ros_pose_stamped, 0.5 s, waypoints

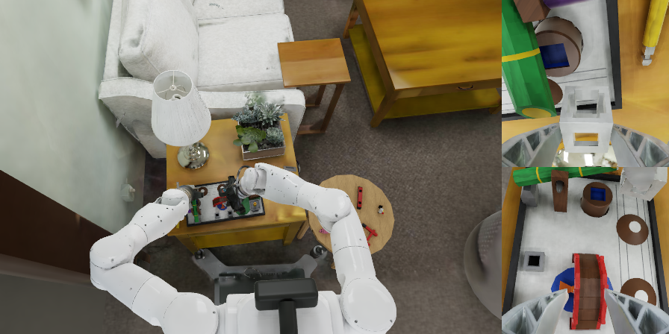R 471 140 80, 7 50 -87, 99 9 13, 36. L 525 294 72, 49 -5 -87, 9 100 0, 34. Camera 17 59 1433, 40 -2 -92, -7 -100 -1
right_pose: {position: {x: 0.4709, y: 0.1398, z: 0.0803}, orientation: {x: -0.640, y: -0.723, z: -0.216, w: 0.145}}
right_gripper: {position: 0.0362}
left_pose: {position: {x: 0.5254, y: 0.2939, z: 0.0721}, orientation: {x: 0.044, y: 0.965, z: -0.013, w: 0.257}}
left_gripper: {position: 0.0335}

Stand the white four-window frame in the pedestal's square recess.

right_pose: {position: {x: 0.4570, y: 0.0737, z: 0.0977}, orientation: {x: -0.687, y: -0.679, z: -0.221, w: 0.137}}
right_gripper: {position: 0.0359}
left_pose: {position: {x: 0.5234, y: 0.2829, z: 0.1185}, orientation: {x: -0.069, y: 0.979, z: -0.076, w: 0.176}}
left_gripper: {position: 0.0226}
